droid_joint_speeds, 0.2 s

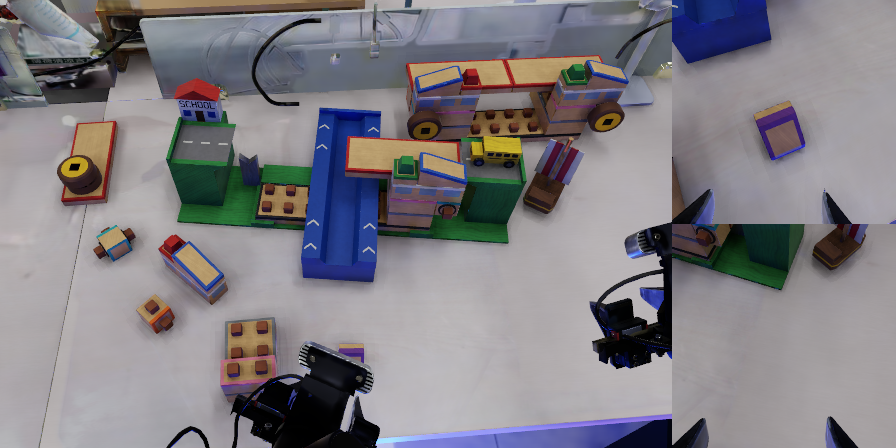R joints -17 48 45 -44 -22 -23, 259 -311 178, 68 19 -71, 26 -96 0, 53. L joints -76 90 42 -2 -43 -33, 199 -6 71, 75 -28 -60, -40 -92 -7, 53. Camera -2 0 710, 56 -2 -83, -2 -100 1

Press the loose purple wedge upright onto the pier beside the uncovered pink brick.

[0.00, 0.00, 0.00, 0.00, 0.00, 0.00, 0.38, -0.31, 1.26, 1.17, -1.22, -0.83, -1.88, 0.38]
